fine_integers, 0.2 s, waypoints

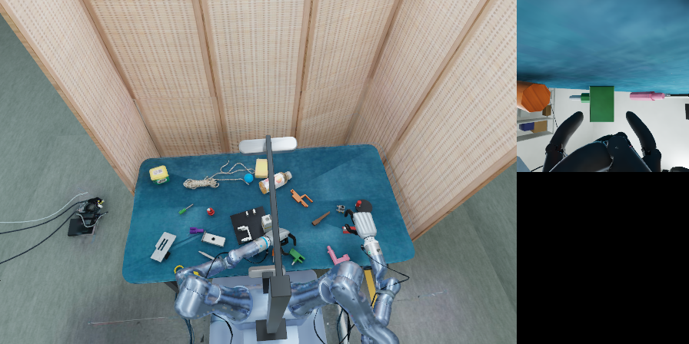R 319 -365 193, 36 71 -60, 85 0 52, 30, tips -31 98 112, -51 121 134, -52 87 95, -55 85 65, -70 83 53. L 258 -125 38, -61 -67 -42, 74 -67 0, 49, tips 24 95 123, 45 131 140, 38 76 82, 48 74 63, 62 70 51. Camera -181 36 1406, 54 -2 -84, -6 -100 -1
31948,-36460,19315,-16488,-20911,-13068,2961,-3130,9849,11193,-5145,12070,13395,-5242,8680,9492,-5506,8459,6478,-7042,8275,5310,25845,-12495,3835,21331,9426,-13613,4902,2445,9481,12340,4487,13074,14036,3822,7580,8240,4826,7447,6322,6237,7027,5112

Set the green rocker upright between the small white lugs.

31927,-36438,19286,-16451,-20957,-12998,3396,-3054,9907,11052,-5133,11979,13367,-5242,8680,9492,-5506,8459,6478,-7042,8275,5310,25762,-12663,3395,21321,9498,-13557,4647,2424,9522,12286,4487,13163,14047,3822,7580,8240,4826,7447,6322,6234,7027,5108
